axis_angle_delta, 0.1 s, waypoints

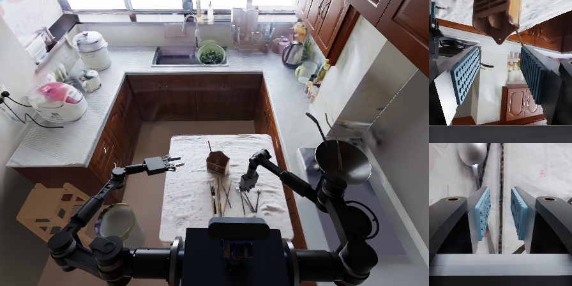R 494 -141 46, 0 0 -100, 39 -92 0, 21. L 580 271 259, 45 -82 -37, 86 51 -8, 42. Camera -127 60 1338, 62 1 -79, 1 -100 0

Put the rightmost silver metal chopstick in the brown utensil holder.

right position: 1.0 0.1 -2.2; rotation: -0.45 0.42 -0.79 1.2; gripper: 1.5
left position: 0.0 0.0 0.0; rotation: 0.26 -0.14 0.96 0.1; gripper: 4.5
